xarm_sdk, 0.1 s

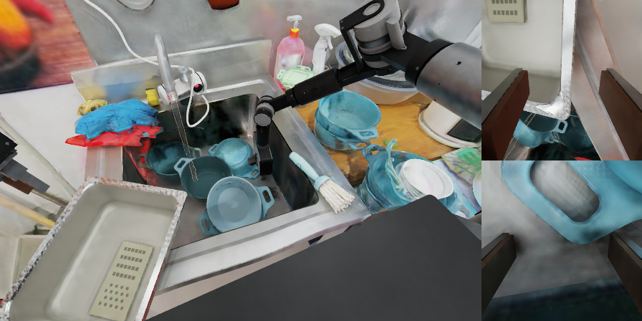R 589 -307 10, -1 -7 -100, 97 -26 1, 56. L 481 254 401, -20 -29 -94, 49 80 -35, 41. Base. Head -22 53. Camera 130 -22 772, 56 -23 -79, -37 -93 1
right.set_servo_cartesian([588.8, -307.0, 9.8, 179.6, 4.3, 74.9])
right.set_gripper_position(639)
left.set_servo_cartesian([481.2, 253.8, 400.8, -159.4, -1.0, 147.9])
left.set_gripper_position(470)
base.move(0.0, 0.0, 0.0)
head.move(-22.0, 52.9)

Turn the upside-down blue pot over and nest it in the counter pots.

right.set_servo_cartesian([584.8, -307.3, 9.9, 179.6, 4.7, 74.9])
left.set_servo_cartesian([480.9, 253.6, 400.7, -159.4, -1.0, 148.0])
left.set_gripper_position(459)
head.move(-21.8, 52.8)
